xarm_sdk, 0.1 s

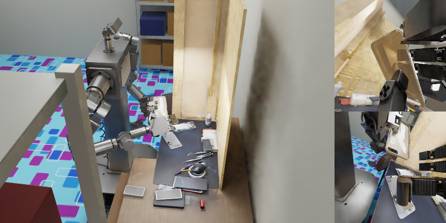R 296 -75 156, -24 86 -45, -95 -11 30, 106, tips -60 -37 150, -93 -156 147, -70 -177 144, -6 -90 64. L 272 13 192, 97 -21 8, -19 -59 79, 0, tips -57 101 105, -54 107 107, -24 110 103, -12 105 31. Camera 494 -1623 1291, -8 82 -56, 99 10 0
right.set_servo_cartesian([296.4, -74.7, 156.0, 146.2, 56.9, -112.9])
right.set_gripper_position(723)
right.move_thumb(-60.2, -36.6, 150.4)
right.move_index(-93.3, -156.0, 147.3)
right.move_middle(-69.7, -176.8, 144.1)
right.move_ring(-5.7, -90.1, 64.0)
left.set_servo_cartesian([272.3, 12.8, 192.4, 83.9, -37.8, 81.6])
left.set_gripper_position(0)
left.move_thumb(-56.9, 101.0, 105.2)
left.move_index(-54.4, 107.2, 107.2)
left.move_middle(-24.3, 110.0, 103.2)
left.move_ring(-11.5, 104.8, 30.7)

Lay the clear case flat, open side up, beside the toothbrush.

right.set_servo_cartesian([295.5, -72.8, 156.7, 146.3, 57.4, -113.0])
right.set_gripper_position(737)
right.move_thumb(-60.0, -37.2, 150.3)
right.move_index(-93.1, -155.7, 147.3)
right.move_middle(-69.5, -176.4, 144.1)
right.move_ring(-5.7, -90.1, 63.9)
left.set_servo_cartesian([272.3, 11.6, 193.9, 83.6, -37.3, 81.8])
left.move_thumb(-56.8, 100.5, 105.5)
left.move_middle(-24.2, 109.6, 102.9)
left.move_ring(-11.6, 104.8, 30.4)
